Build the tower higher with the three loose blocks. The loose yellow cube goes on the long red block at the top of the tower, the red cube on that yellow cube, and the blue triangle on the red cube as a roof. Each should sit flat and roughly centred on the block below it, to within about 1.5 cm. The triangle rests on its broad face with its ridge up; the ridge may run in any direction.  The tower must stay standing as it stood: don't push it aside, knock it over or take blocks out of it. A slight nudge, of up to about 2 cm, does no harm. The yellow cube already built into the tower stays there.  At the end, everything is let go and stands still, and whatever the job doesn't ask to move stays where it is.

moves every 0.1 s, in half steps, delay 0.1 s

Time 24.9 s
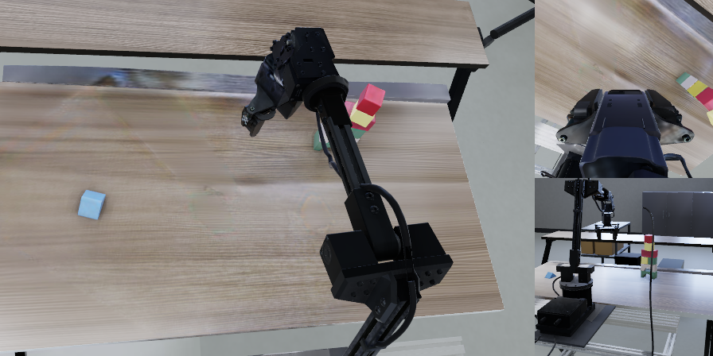C561 R542665348501600499421500439050

R424518474500520500500
R443510480502508501500
R443514480502508501500
R436522477500518500500
R427526473500518500500
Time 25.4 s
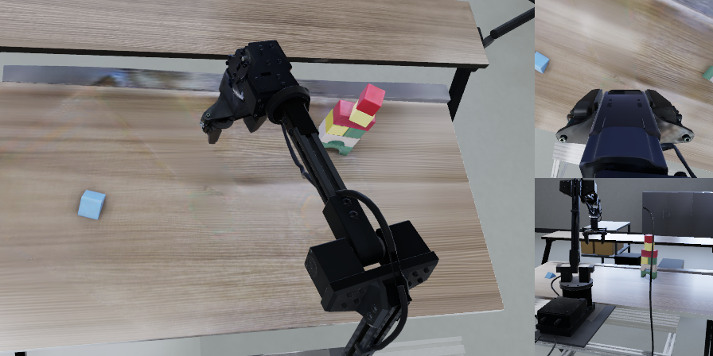C561 R529669344500600500410500455050

R444518478500508500500
R447524477498508499500
R439530476500518500500
R428536471498518499500
R445526476498508499500
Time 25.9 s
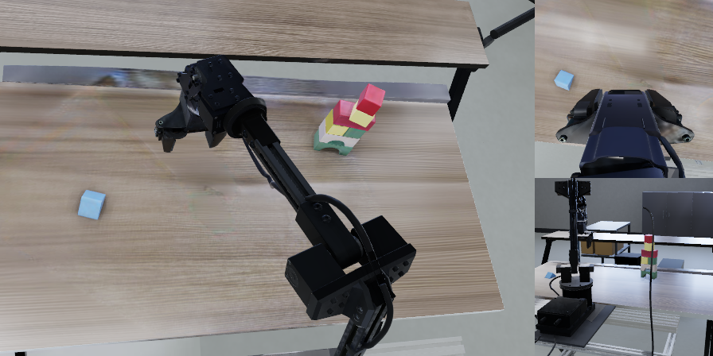C561 R514674339499600502403500475050

R447528477498510499500
R440532478500518500500
R429538473500518500500
R446526479498510499500
R446526479500510500500
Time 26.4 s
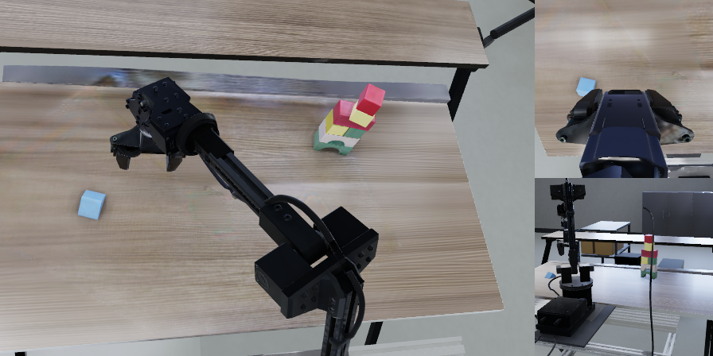C561 R502682334500600499400500491050

R442532479502518501500
R440536478500514500500
R449530478500510500500
R459526484500508500500
R468524488499508502500
